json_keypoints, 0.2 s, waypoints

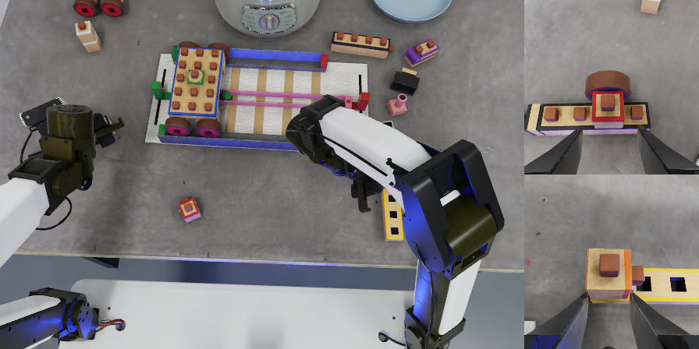R 278 -240 51, 0 -69 -73, -100 -1 1, 31. L 338 331 93, 63 35 -69, 49 -87 1, 40. Camera -2 -28 795, 35 2 -94, 3 -100 -1
{"right": {"points": [277.8, -157.6, 137.7, 303.0, -240.0, 50.5, 252.4, -240.4, 50.9]}, "left": {"points": [262.4, 289.2, 175.8, 353.2, 304.4, 93.2, 323.8, 356.9, 92.5]}}

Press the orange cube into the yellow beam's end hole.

{"right": {"points": [279.0, -160.5, 139.3, 288.6, -242.4, 51.5, 268.6, -242.5, 51.7]}, "left": {"points": [261.4, 289.2, 174.0, 350.4, 305.8, 89.8, 320.9, 357.7, 90.1]}}
